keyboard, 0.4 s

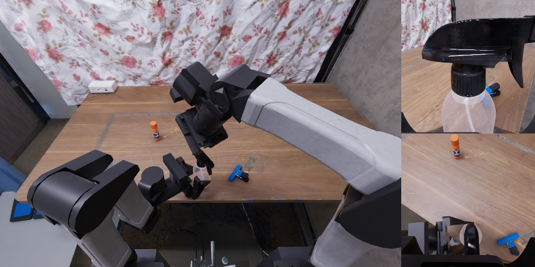R -2 403 324, -27 86 43, 86 1 52, 48. L -7 578 342, 80 12 59, 59 2 -81, 56. Camera 637, -2 73 69, 100 2 0

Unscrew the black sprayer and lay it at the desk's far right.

R> a4 f18 w5 q1 x1 L> x16
